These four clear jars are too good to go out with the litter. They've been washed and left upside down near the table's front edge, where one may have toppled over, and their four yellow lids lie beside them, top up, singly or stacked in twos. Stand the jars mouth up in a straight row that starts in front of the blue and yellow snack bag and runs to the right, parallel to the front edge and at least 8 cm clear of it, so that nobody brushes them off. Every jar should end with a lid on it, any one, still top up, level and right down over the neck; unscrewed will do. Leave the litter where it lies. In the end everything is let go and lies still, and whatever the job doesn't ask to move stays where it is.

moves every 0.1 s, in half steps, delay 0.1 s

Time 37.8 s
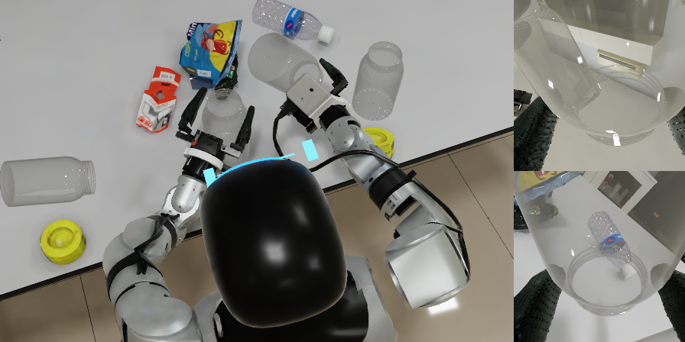C558 R522716432464520591565434539068e561700351 L489707412537473589407485534073e462697338

R529420535553494403500 L497502497495498503500
R533426530550496400500 L501496490488502505500e473452515
R536430527550498400500 L499492487485502508500e466436517
R530436519548500397500 L495484476474502509500
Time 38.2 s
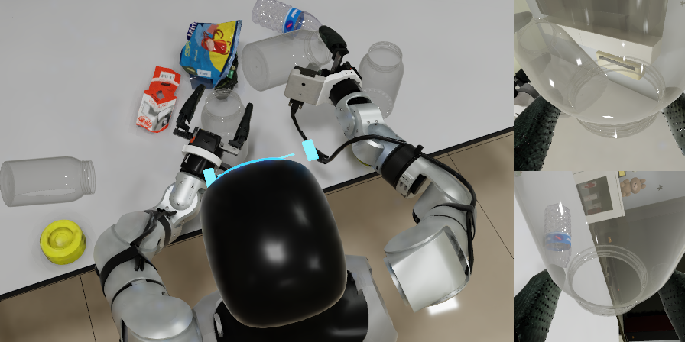C558 R527703438468512594512402517068e566692356 L489704412538475589407484534073e458692339

R523444513549504393500 L488488469466498511500
R508452502549508395500 L493480460458500515500
R497458497550510398500 L503482453452502513500
R499468489548512397500 L471504469446482491500
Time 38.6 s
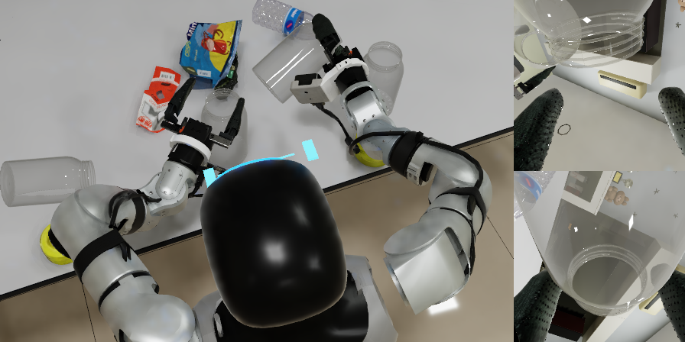C558 R528696439472506596452413492068e568685359 L486696408537492592408483536073e449674339

R504478485548514397500 L448536485439464466500
R518498474545518402504 L428550498442448448500e472502473
R522514467541518408504 L424540503448440441500e477510479
R528522466536518425504 L427534494450438442500
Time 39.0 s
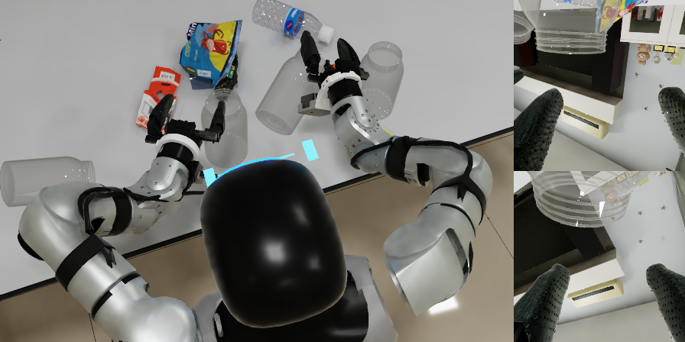C558 R528697434478499598411459480060e568682361 L475700406516518597402510515073e444665335

R500500500500500500504 L500500500500500500500
R500500500500500500504 L500500500500500500500
R509498505498504501504 L503496503505504504500
R510490501510504488504 L487502501494492492500
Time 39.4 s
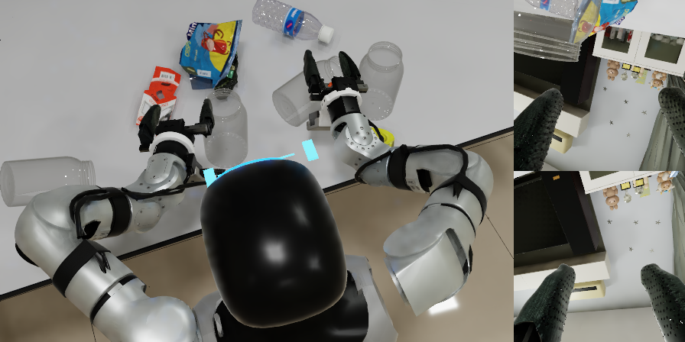C558 R529702431480500598405475480051e568683361 L471702406506526596402521500073e443666334

R509480507509504498504
R506480508508504500504
R505480510508504500504 L502496501
R505480510508502500504 L502494501
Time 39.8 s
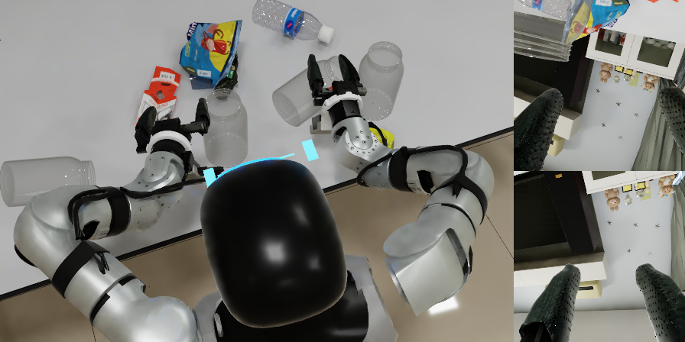C558 R529702430480500598404478481043e568683361 L469703406504528596403523498073e443666333

R504482507506502502504 L502496499
R503488505504502501504
R501492502502502501504
R503496503502502501504
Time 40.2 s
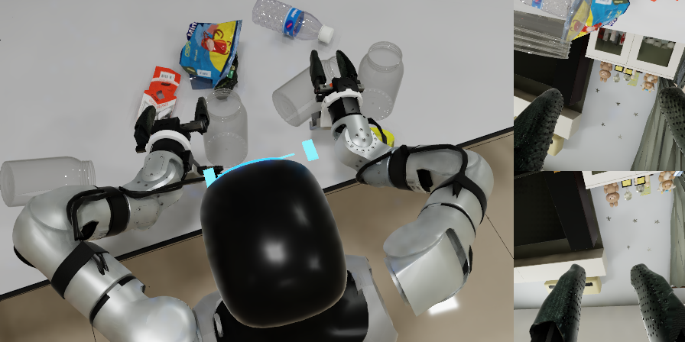C558 R529701431481498598404478481034e568683361 L469702406504528596403523497073e443666333

R500498500502500501504
R500500500500500500504
R498502499500498500504
R498504499498498499504
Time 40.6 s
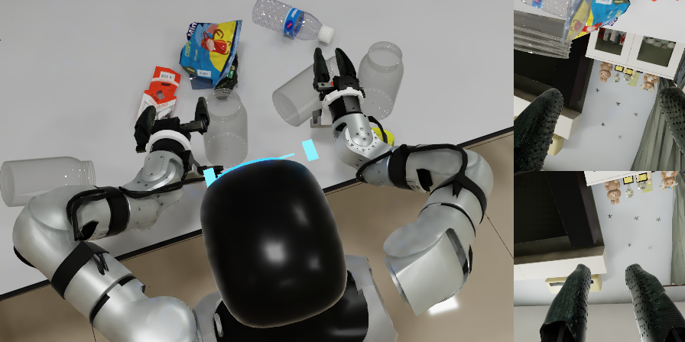C558 R530700431481496598404478481025e568683361 L469702406504528596403523497073e443666333

R500502500498500499504
R502504501498502499504
R504502501500502500504
R504500501500500500504
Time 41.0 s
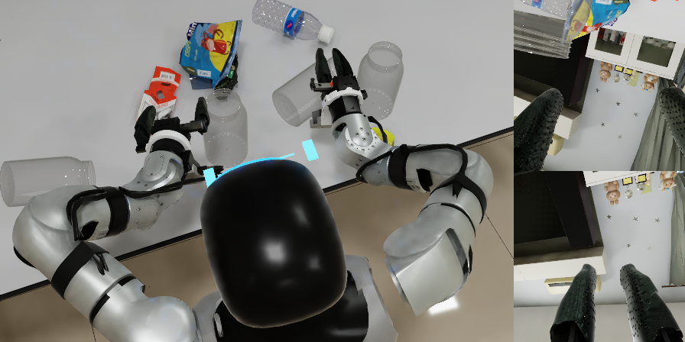C558 R530700431481497598404478481017e568683361 L469702406504528596403523497073e442666333

R500500500500500500504
R500502500500500500504
R502502501500502500504
R500502500500500500504
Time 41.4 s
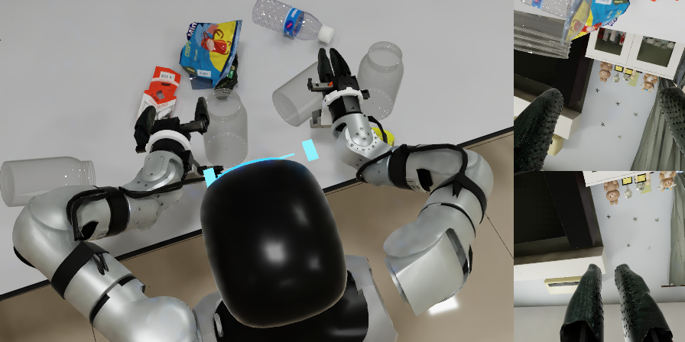C558 R529700431481497598404478481008e568683361 L469702406504528596403523497073e442666333

R501502498500500500504
R501500498500500500504
R498502499500500500504
R500502500500500500504
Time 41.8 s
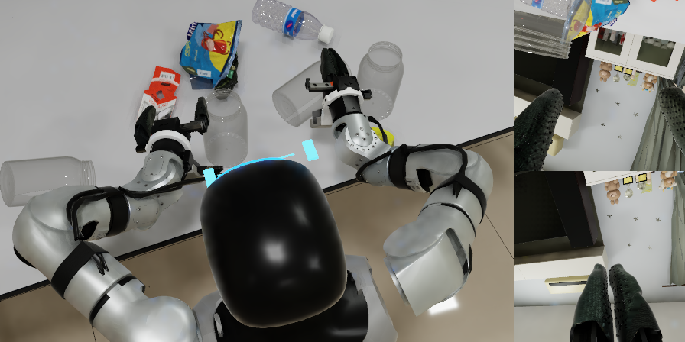C558 R530700431481497598404478481001e568683361 L469702406504528596403523497073e442666333

hold
hold
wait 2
R498510499488504507540 L483504493497496497500
R498520501478510512540 L466508486496492493500
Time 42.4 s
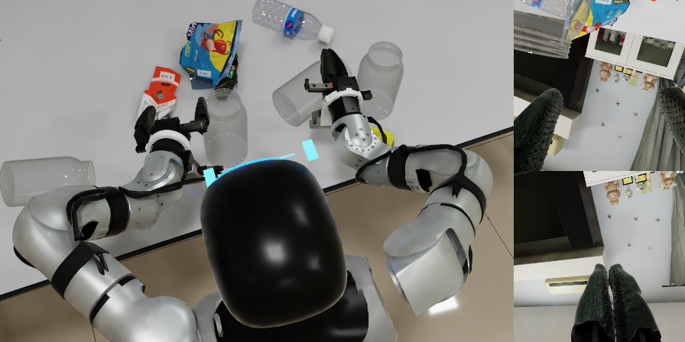C558 R529700431481497598404478481006e567683361 L469702406504528596403524497073e442665333

R495530503459520526540 L456500481485478481500
R493530504448528535540 L453496482473466469500
R488532497435536544530 L448500479463450454500
R492534491430542549514 L441510475458440444500
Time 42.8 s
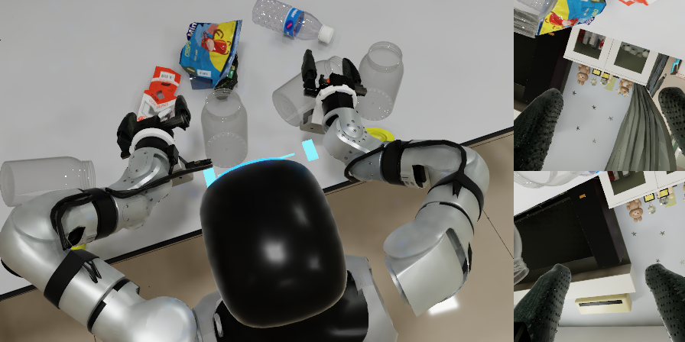C558 R530705432494518598408462501065e566682362 L460701403493537593408534479073e440663329

R495530482429544551500 L438530468457434440500
R499526475432544549500 L438544463457432440500
R499516473442540542500 L435546458460428443500
R499512475450534536500 L434544454462426443500
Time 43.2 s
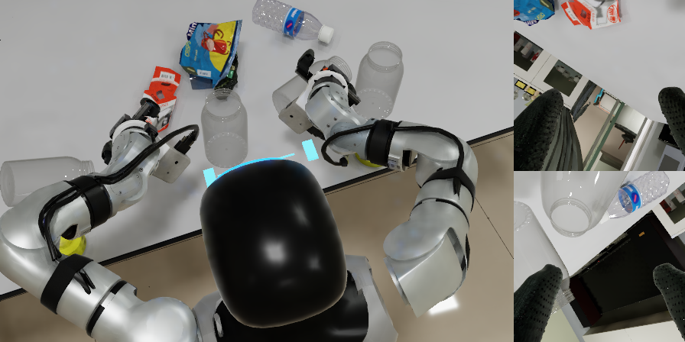C558 R530710429509556582427447544073e562679365 L449706397476564573440550437073e439661327

R501518488466524524500 L439538451465428446500
R496526499477514516500 L443534451469428448500
R493518504490506507500 L452530457475440457500
R493504504 L459528463479448465500
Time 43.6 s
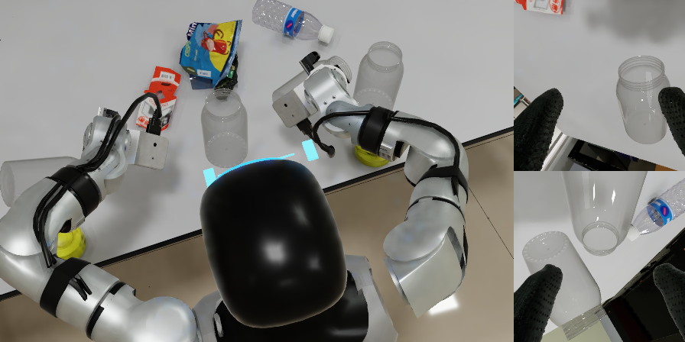C558 R531714427512573568442450564073e559679366 L439712389473585546489545411073e438663326

R493494502 L460534474487468480500
R489492501 L459538484495482490500
R491494502 L475528493499494498500
R491494502 L487510501
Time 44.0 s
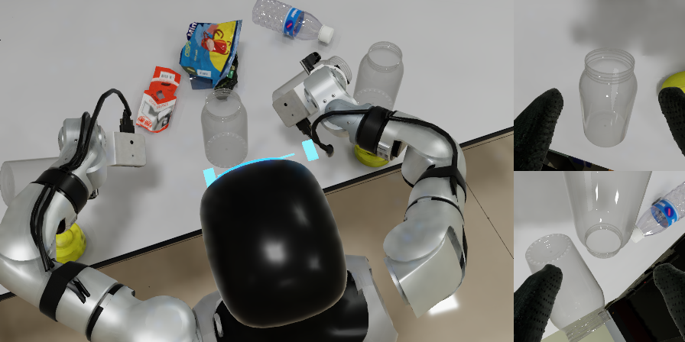C558 R531715427512573567443450565073e558679366 L432718384475591535510538408073e437665326

R492494500 L496502501
R494496500 L496504499
R496498499 L498504499
L498504499
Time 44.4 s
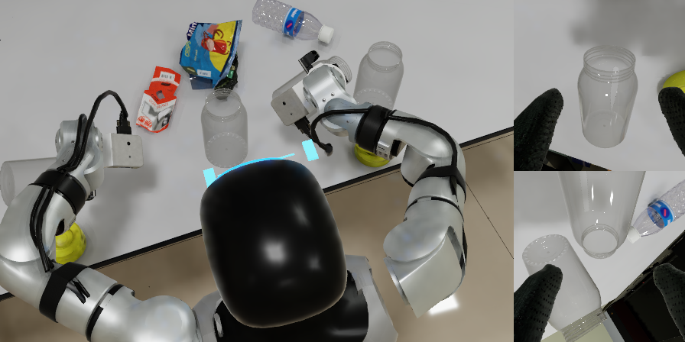C558 R530714427511573567443449565073e558679366 L431718384475590535511538408073e437665325

hold
hold
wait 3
R491524508496498505500
R483546516493494510500
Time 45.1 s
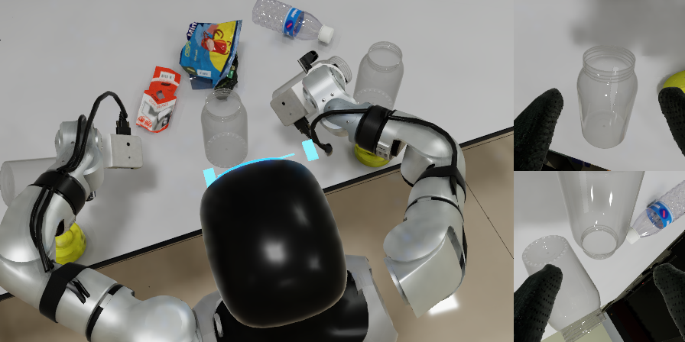C558 R530714427511573567443449564073e558679366 L431719384475590535511538408073e437665325

R481564524490494512500
R486568527490496512500
R492558527494500507500
R501546527
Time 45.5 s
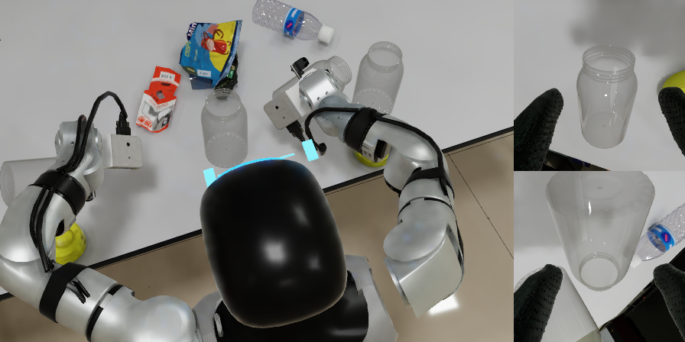C558 R526723431503576565443448564073e553682366 L431719384475590535511538408073e437665325

R502530521
R506526516
R505514510
R503510503
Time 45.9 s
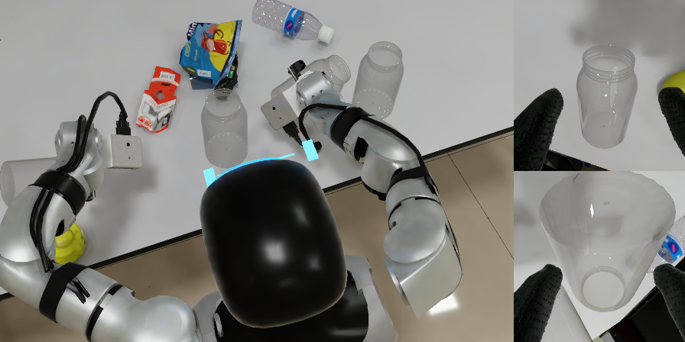C558 R525730434502577564445448565073e545682366 L431719384475590535511538408073e437665325

R503502503501498498494
R499502502501498498494
R500502500501498498488
R500502500501500498494
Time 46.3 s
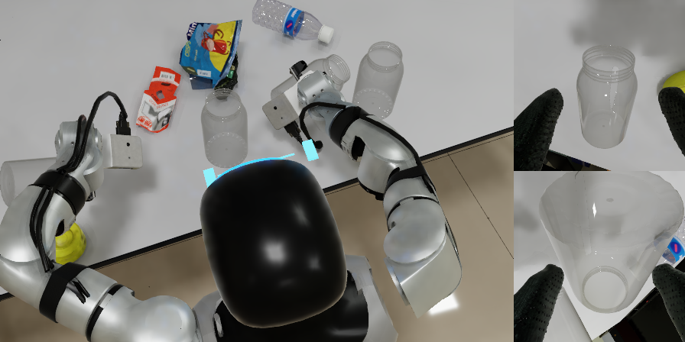C558 R525730435503577564445448565071e544682366 L431719384475590535511538408073e437665325

R498498499500498500494
R502492501500500500494
R502494501500500500504
hold
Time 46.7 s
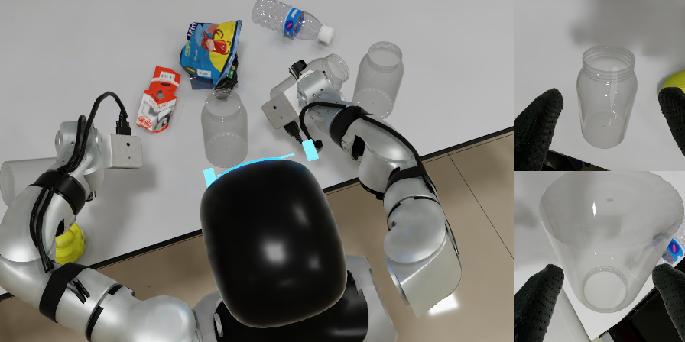C558 R525730435502577564444448565071e545682366 L431719384475590535511538408073e437665325

R504498501
hold
hold
hold
hold
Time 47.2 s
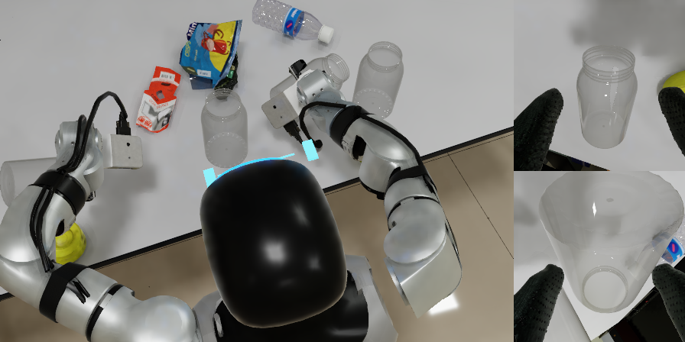C558 R525729435502577564445448565071e545682366 L431719384475590535511538408073e437665325

R498498493
R494498486501502498500
R485498471501504498500
R481498459500506500500
R481494449502510499500
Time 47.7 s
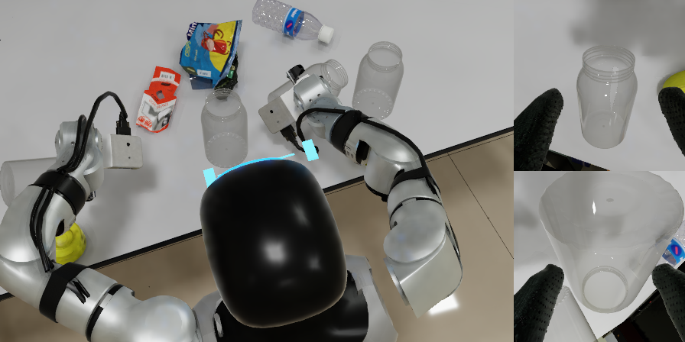C558 R524730431504578563446449567071e547684366 L431719384475590535511538408073e437665325

R479494442502512501500
R482494439504512501500
R487494438504512501500
R489494443504512499500
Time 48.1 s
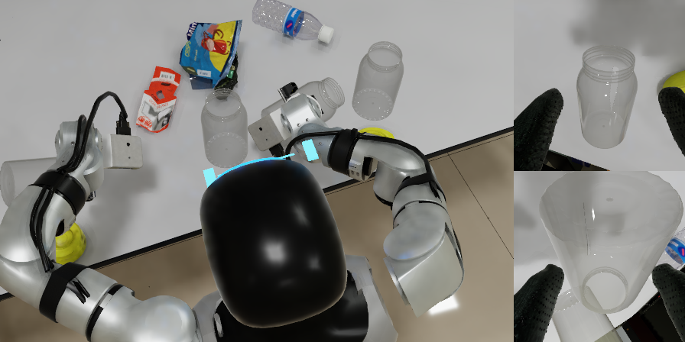C558 R521730422507578562450449570071e550686364 L431719384475590535511538408073e437665325

R490494447504512499500
R491496458504510501500
R491498466504508501500
R493500479
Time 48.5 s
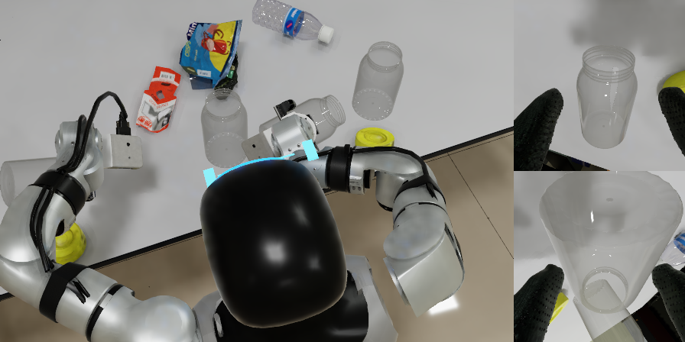C558 R520730412513578561455449574071e550688363 L431719384475590535511538408073e437665325

R493504488
R495502495501500502514
R495502496
R494502498
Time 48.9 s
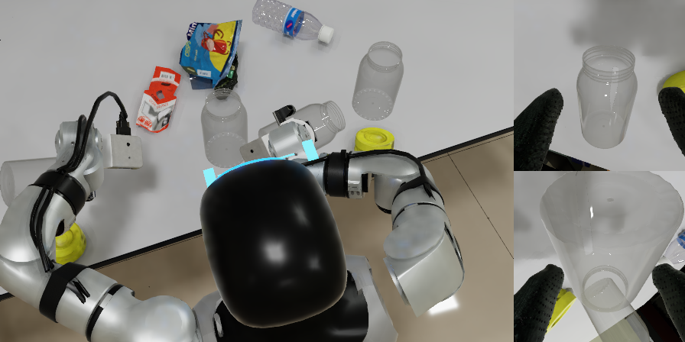C558 R520730410514577562456449574072e549689363 L431719384475590535511538408073e437665325

hold
R495488495
R494476486e501476513
R490454476e498460520
